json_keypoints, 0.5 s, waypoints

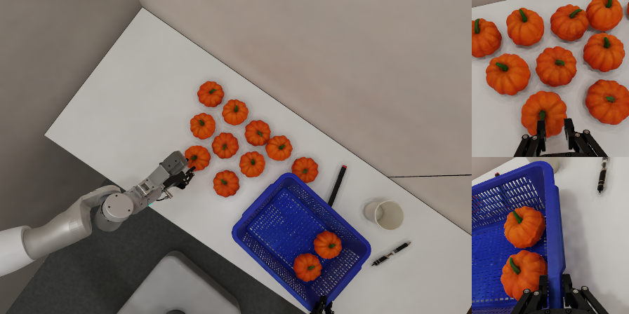R 463 -223 92, 78 19 -59, -6 -92 -38, 17. L 518 324 121, 66 -12 -74, -17 -99 1, 23. Camera 566 191 1012, 6 5 -100, 63 -78 0
{"right": {"points": [369.1, -245.7, 163.4, 464.1, -205.8, 99.2, 461.9, -240.0, 85.3]}, "left": {"points": [438.5, 337.7, 209.6, 514.2, 302.2, 120.8, 521.5, 344.8, 120.5]}}

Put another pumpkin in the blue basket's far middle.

{"right": {"points": [368.9, -245.5, 162.8, 463.4, -212.9, 95.7, 462.4, -231.5, 88.3]}, "left": {"points": [437.6, 354.5, 201.7, 513.1, 318.9, 112.8, 520.5, 362.4, 112.5]}}
